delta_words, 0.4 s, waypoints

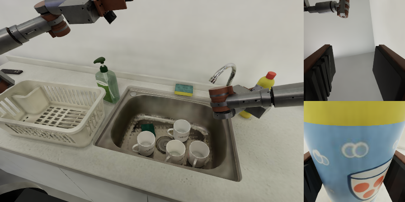R 456 396 477, 80 17 57, 58 0 -82, 48. L -70 56 439, 94 -11 -33, 30 -25 92, 34. Base. Head 15 42. Camera 536, 0 68 74, 100 0 0

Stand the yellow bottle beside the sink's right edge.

R left 3 up 10 near 1 tipaway 0 close 7 L right 0 close 1 B500500500 E500499
